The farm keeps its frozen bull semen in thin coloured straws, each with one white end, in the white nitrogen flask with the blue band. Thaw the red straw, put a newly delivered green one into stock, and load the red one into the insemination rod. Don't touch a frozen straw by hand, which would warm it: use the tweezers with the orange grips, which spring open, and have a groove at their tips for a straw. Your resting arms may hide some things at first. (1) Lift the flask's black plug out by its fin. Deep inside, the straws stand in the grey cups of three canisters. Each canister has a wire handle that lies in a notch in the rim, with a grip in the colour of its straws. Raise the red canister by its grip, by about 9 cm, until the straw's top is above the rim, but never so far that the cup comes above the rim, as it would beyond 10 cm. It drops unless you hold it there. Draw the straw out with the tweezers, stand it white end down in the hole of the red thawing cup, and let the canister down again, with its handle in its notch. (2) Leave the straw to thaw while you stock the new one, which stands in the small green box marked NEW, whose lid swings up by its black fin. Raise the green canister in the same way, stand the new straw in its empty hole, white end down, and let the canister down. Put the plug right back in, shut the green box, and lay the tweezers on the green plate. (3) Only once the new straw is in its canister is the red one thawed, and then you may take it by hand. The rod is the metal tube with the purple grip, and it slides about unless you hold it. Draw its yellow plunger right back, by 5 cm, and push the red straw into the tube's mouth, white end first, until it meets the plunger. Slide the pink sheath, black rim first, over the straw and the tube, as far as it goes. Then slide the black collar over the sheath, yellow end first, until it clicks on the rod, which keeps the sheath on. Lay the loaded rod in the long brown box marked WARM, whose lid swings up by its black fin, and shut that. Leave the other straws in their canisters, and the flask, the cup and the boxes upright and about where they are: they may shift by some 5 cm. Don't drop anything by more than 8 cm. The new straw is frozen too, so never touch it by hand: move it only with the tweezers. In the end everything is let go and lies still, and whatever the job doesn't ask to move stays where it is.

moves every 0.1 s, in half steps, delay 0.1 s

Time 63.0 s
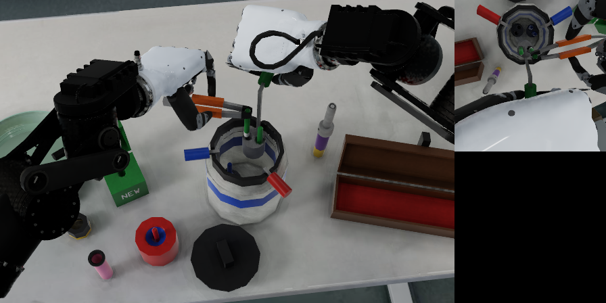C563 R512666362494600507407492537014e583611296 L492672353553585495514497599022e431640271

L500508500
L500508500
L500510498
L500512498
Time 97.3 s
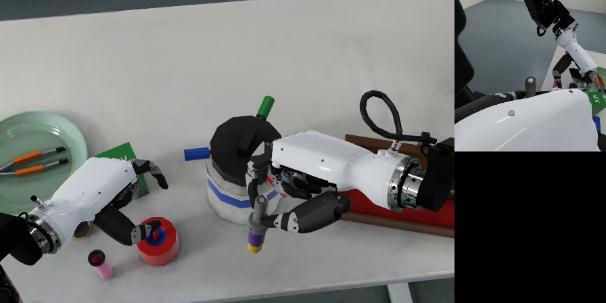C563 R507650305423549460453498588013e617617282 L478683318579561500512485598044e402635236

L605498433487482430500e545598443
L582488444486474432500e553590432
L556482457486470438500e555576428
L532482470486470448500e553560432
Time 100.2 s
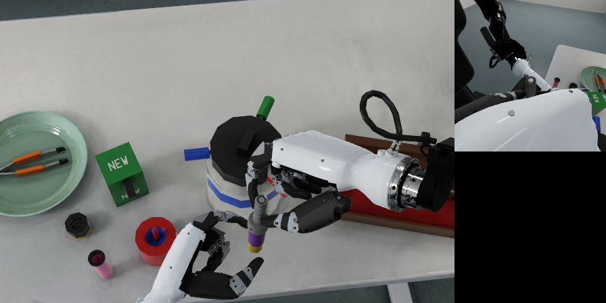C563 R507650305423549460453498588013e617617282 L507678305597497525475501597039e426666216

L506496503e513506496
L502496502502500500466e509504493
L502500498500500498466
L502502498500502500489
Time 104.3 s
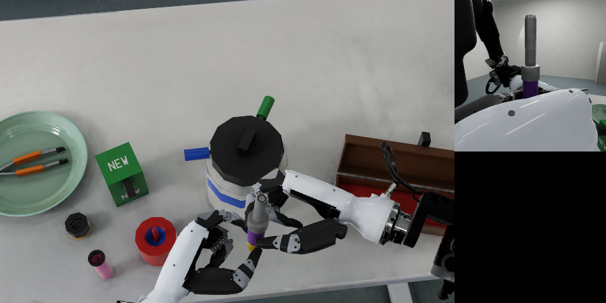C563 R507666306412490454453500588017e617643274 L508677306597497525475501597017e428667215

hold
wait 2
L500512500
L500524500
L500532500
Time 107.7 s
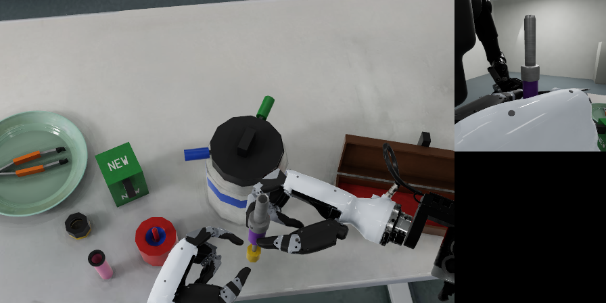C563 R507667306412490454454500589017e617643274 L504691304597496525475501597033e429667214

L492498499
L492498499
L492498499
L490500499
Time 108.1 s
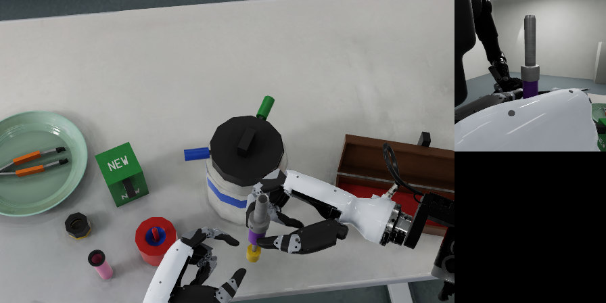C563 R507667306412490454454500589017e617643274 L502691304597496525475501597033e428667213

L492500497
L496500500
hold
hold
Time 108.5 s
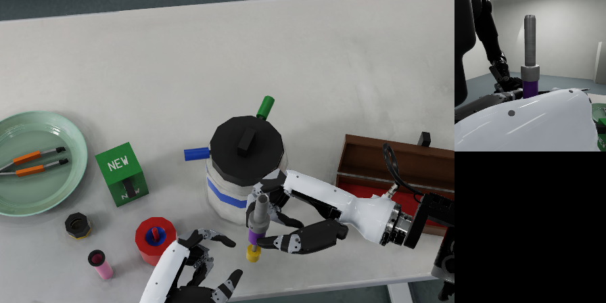C563 R507667306412490454454500589017e617643274 L501691304597497525475501597033e427666214

hold
L493502505504510513500e480490514
L474510515509530541500e446470546
L446516530514538566500e421446567
L437512534513528560500e432448558
L461502521508512531500e466470528
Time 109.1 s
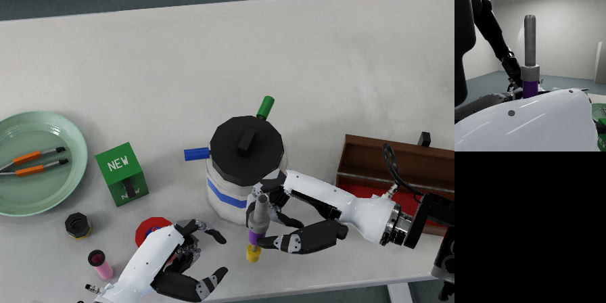C563 R507667306412490454454500589017e617643274 L495694306597525507495492600033e419661220

L489498507503504508500
hold
hold
hold
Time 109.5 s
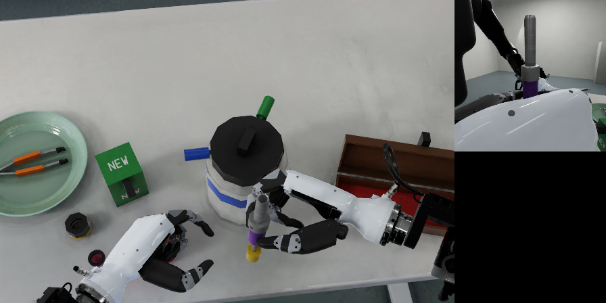C563 R507667306412490454454500589017e617643274 L492694308594533504499489599033e415657224

L504500500503506506500e497496508
L508506499509522521500e490488529
L506514503515540542500e483476554
L486522514518550563500e479462574
L456524531521548575500e477448584
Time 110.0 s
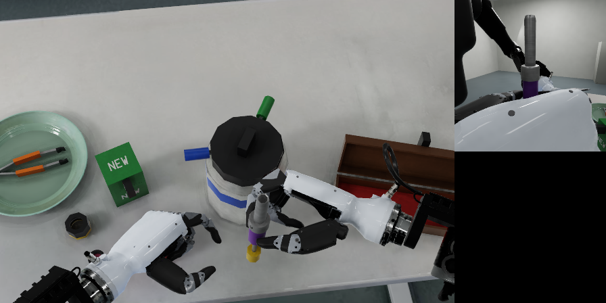C563 R507667306412490454454500589017e617643274 L493697307584552488523486596033e413654230

L421522549522542579500e478438580
L400508562521530577500e483436570
L401494564516518564500e487444553
L432486548511508540500e494464533
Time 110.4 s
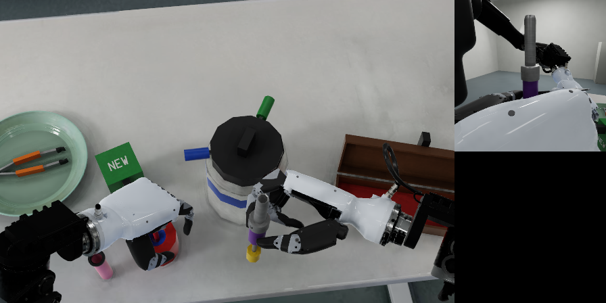C563 R507667306412490454454500589017e617643274 L478703315540589479554496584033e409644244

L471490525504502515500e498484514
L493498505
hold
hold
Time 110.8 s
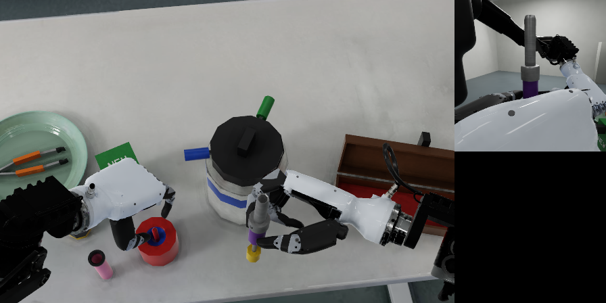C563 R507667306412490454454500589017e617643274 L471701319529594481556500583033e409640248

hold
L500512500
L500522500500502500500
L500526500
L500528498
L500524498500502500500
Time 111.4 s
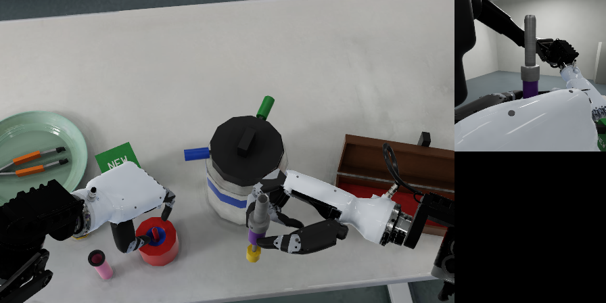C563 R507667306412490454454500589017e617643274 L471705319528594481556500583033e409641248

L502518498
L502508500500500500463
L502504500500500500463
L500502500500500500489
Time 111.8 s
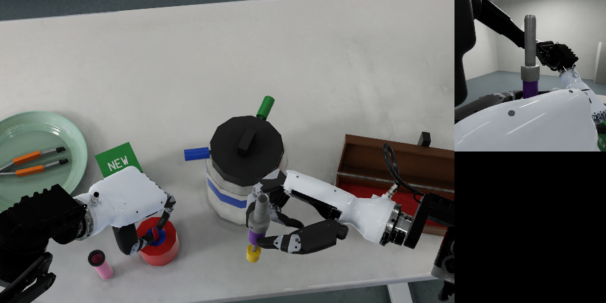C563 R507667306412490454454500589017e617643274 L471708319528594480557500582010e410642248

hold
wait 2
L500490500
L500480500
L500474500
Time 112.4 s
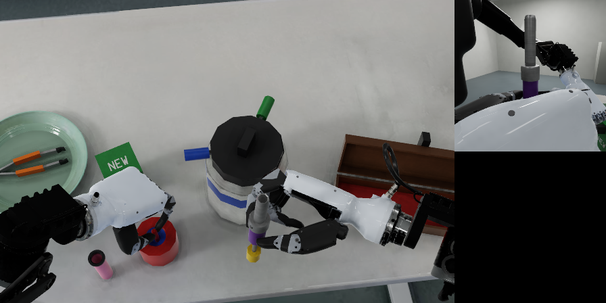C563 R507667306412490454454500589017e617643274 L471707319528594480557501582005e410642248

L500472502
L500472502
L500472502
L498472502
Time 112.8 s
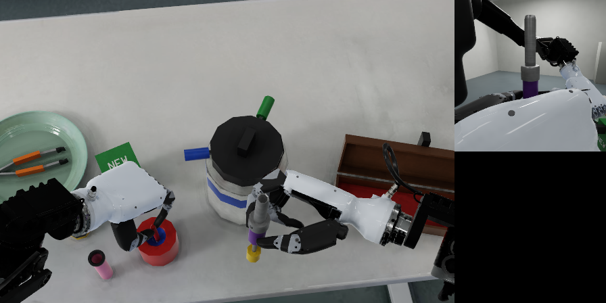C563 R507667306412490454454500589017e617643274 L471702319528594480557501582005e409640248

L498472502
L500470502
L500470502
L500472502
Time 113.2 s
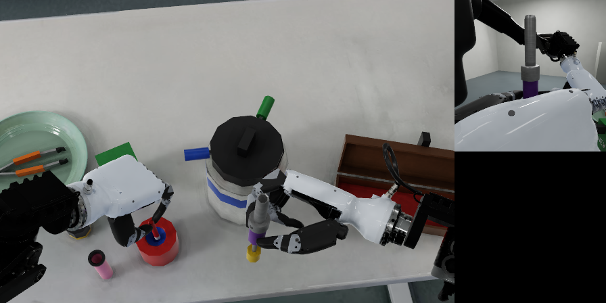C563 R507667306412490454454500589017e617643274 L471697319528594480557501582005e408638248

L498472502
L500482502
L500492502
hold
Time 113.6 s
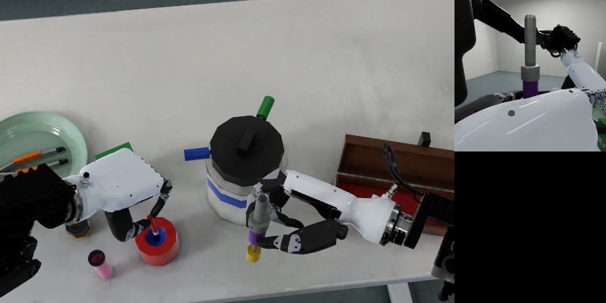C563 R507667306412490454454500589017e617643274 L471693319528594480557500582005e407636248

hold
L502492502e500496502
L509478507500502498499e501488510
L520458515502504498499e501476522
L528436522502506498499e504464533
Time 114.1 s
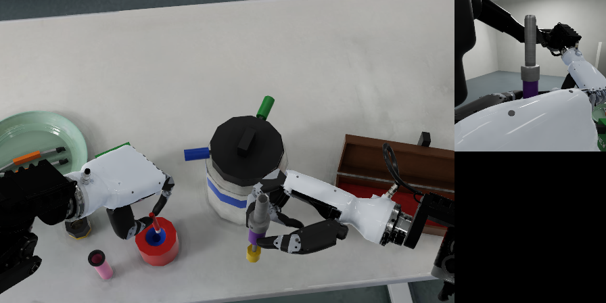C563 R507667306412490454454500589017e617643274 L473691319529594479557500582005e407635250

L535416525502508496499e505452539
L541402523504510497499e507442541
L542392519504510499499e509432541
L543382511504510500499e511422538
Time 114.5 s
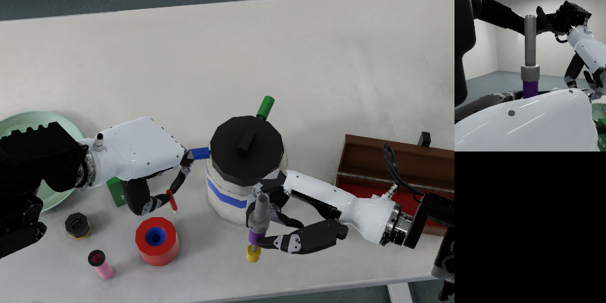C563 R507667306412490454454500589017e617643274 L480676322530592477562499579006e408625257

L544378503504510500499e514414532
L543376493506512503499e515410524
L538380487505512505499e516410516
L535386478503510504499e517414508
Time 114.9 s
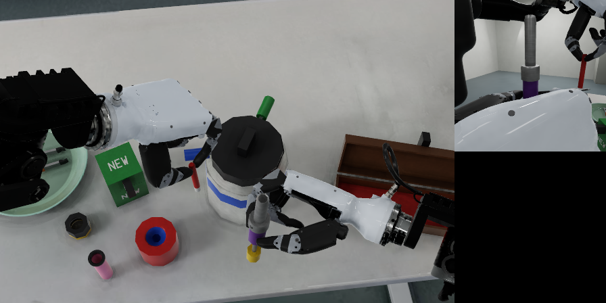C563 R507667306412490454454500589017e617643274 L489654320528592474567500574006e411610262

L530394473503508504499e516418500
L526406469505508505499e515426494
L522420468505508505499e513436490
L516436472503506504499e511448489
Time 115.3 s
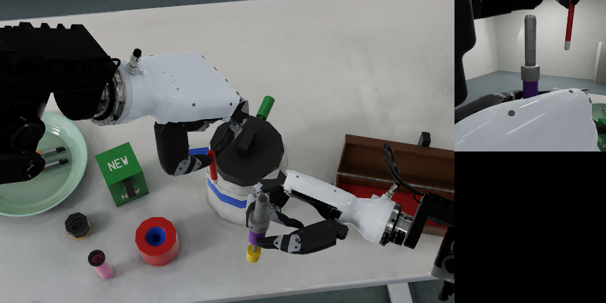C563 R507667306412490454454500589017e617643274 L495635314524593472572502570006e414595263

L511450477503504504499e509460489
L506470487e507476493
L503486494e502490496
hold
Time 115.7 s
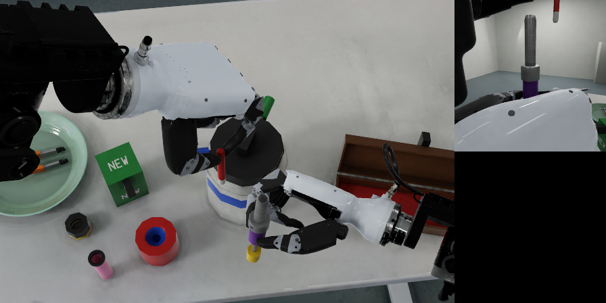C563 R507667306412490454454500589017e617643274 L497627310522594473573503568006e416588261

hold
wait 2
L525494491498502500499e513488508
L567484478498506500499e540464517
L578482473502508502499e548456516
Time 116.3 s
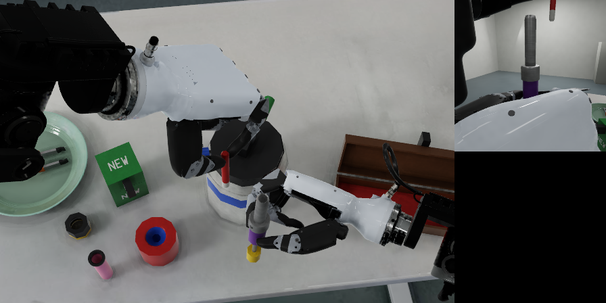C563 R507667306412490454454500589017e617643274 L500627309521593471573504568006e417586261

L546484486504506502499e529472508
L515494496
hold
hold
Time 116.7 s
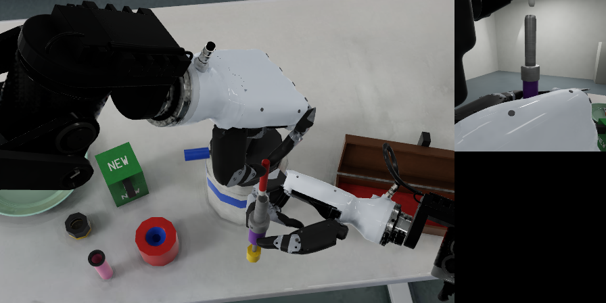C563 R507667306412490454454500589017e617643274 L508625306520594471575504566006e422581263

hold
L502504500
L502506498502500500499
L502508498
L502508498
L500508500
L500510500502500502499e503488494
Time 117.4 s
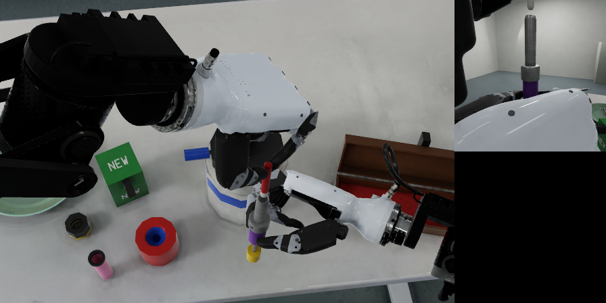C563 R507667306412490454454500589017e617643274 L508626306519594472575504566006e422581263

L500510500e503488494
L504502499
L502504498
L500508500
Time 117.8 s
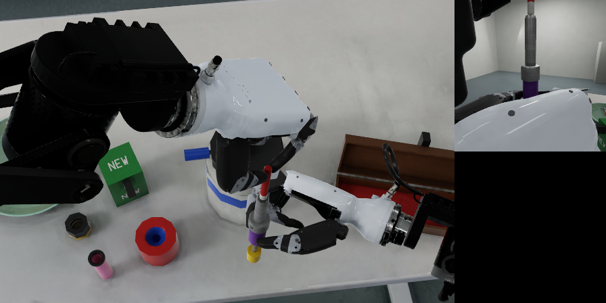C563 R507667306412490454454500589017e617643274 L508627306519594473575504566006e423580263

L500510500
L498508500
L500504500
hold
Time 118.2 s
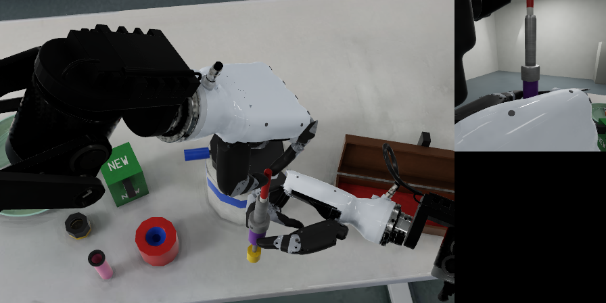C563 R507667306412490454454500589017e617643274 L508629306518594473575504566006e423581263

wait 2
L500512502
L500524500
L498530498
L498530498
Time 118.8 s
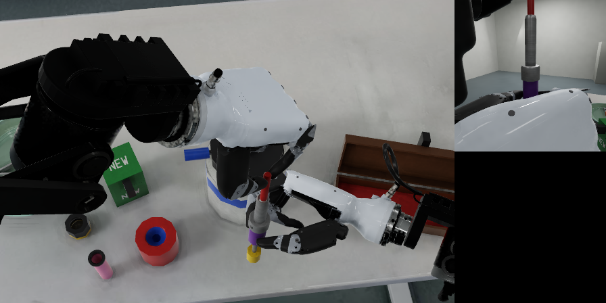C563 R507667306412490454454500589017e617643274 L508632306519595473575504566006e422582263

L500518500
L500516500
L500518500
L500518498
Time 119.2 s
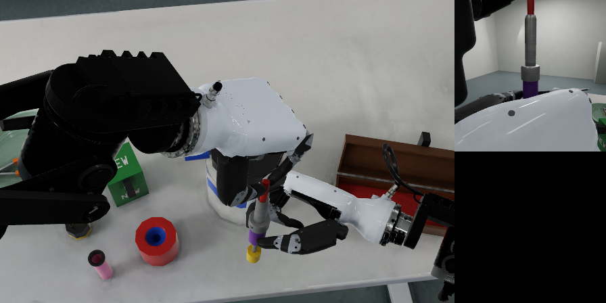C563 R507667306412490454454500589017e617643274 L508636306519595473575504566006e422583264

L500516498
L500518500
L500514500
L500512498
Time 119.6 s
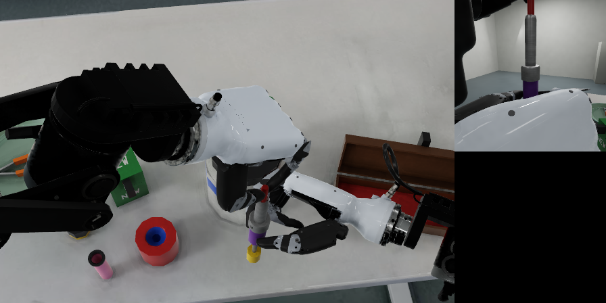C563 R507667306412490454454500589017e617643274 L508639306519594473575504566006e422584265

L500510498
L500508500498502500540
L500504500498502500540
L500502500500500500534
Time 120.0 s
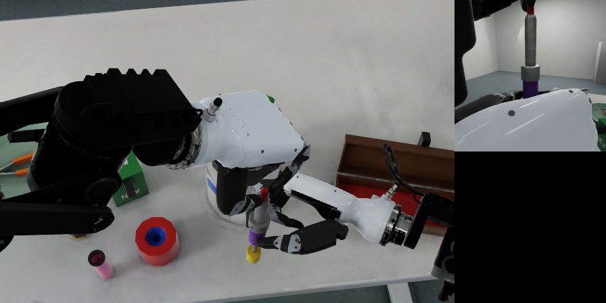C563 R507667306412490454454500589017e617643274 L508640306519594473576504565022e422585265

L500502500500500500515
L500500500500500500508
hold
hold
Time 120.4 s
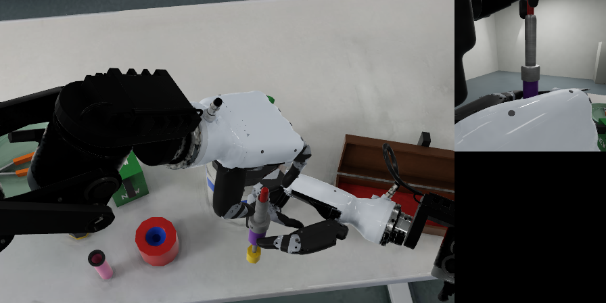C563 R507667306412490454454500589017e617643274 L508640306519594472576504565043e422585265

hold
L500492500
L500484500
L500478500
L500476500
L500478500
L500478500
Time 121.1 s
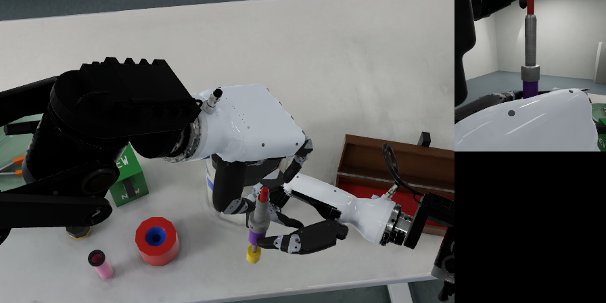C563 R507667306412490454454500589017e617643274 L508637306518594472576504565043e422584265

L500486500
L500492500
hold
hold
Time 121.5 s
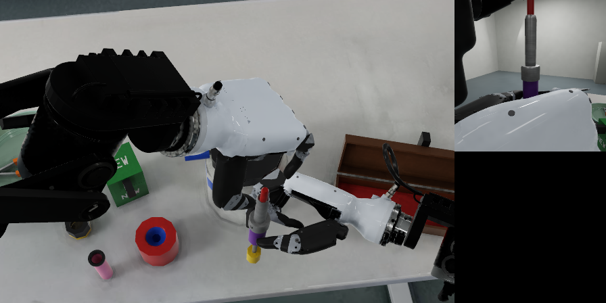C563 R507667306412490454454500589017e617643274 L508635306519594473576504565043e421583264

L496500501498498498500e494504497
L483508506497494492500e479518491
L467522510494486483500e456536482
L450536512493478475500e439552468
L432546514491472473500e430560451
